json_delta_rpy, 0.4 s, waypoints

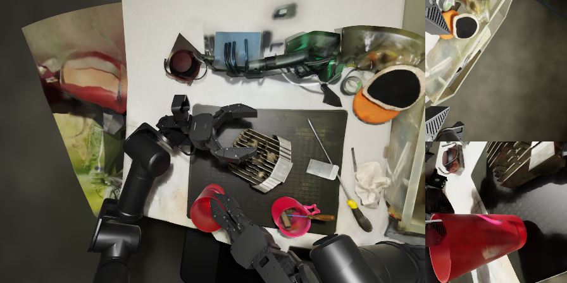R 277 99 196, 35 66 -67, -85 52 6, 10. L 473 17 222, 15 -98 11, -86 -8 51, 100. Camera 453 75 713, -5 11 -99, 15 -98 -12

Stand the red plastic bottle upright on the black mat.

{"right": {"position": {"x": 0.9, "y": 0.6, "z": -18.1}, "rotation": {"roll": -0.6, "pitch": 1.3, "yaw": 0.1}, "grip": 0.00}, "left": {"position": {"x": 0.2, "y": 0.1, "z": 0.1}}}
